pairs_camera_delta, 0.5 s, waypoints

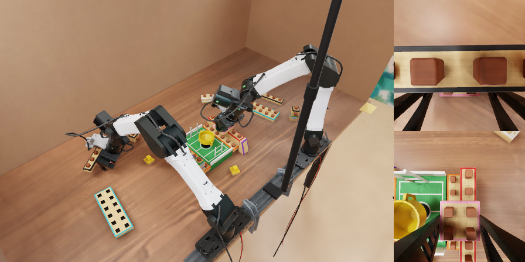R 112 -23 1200, -27 43 86, 74 -48 47, 63. L -356 116 1156, -41 58 70, 20 -69 69, 90. Camera 912, 0 -71 -70

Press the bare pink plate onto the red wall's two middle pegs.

R: position x=+21 y=+25 z=+10 rotation rx=-4.5 ry=+4.6 rz=-5.0 grip=-13 | L: position x=+0 y=-1 z=+0 rotation rx=-0.2 ry=+0.2 rz=+0.5 grip=+1
